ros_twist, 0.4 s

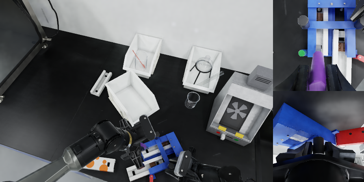R 331 -96 66, 8 71 -70, -99 11 0, 22. L 348 35 158, 27 -31 -91, -78 -62 -2, 17. Camera 171 -8 790, 51 16 -84, 30 -95 1

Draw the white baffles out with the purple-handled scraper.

right_twist: {linear: {x: 0.000, y: 0.000, z: 0.000}, angular: {x: 0.00, y: 0.00, z: 0.00}}
right_gripper: {position: 0.000}
left_twist: {linear: {x: 0.000, y: -0.002, z: 0.000}, angular: {x: 0.00, y: 0.00, z: 0.00}}
left_gripper: {position: 0.000}
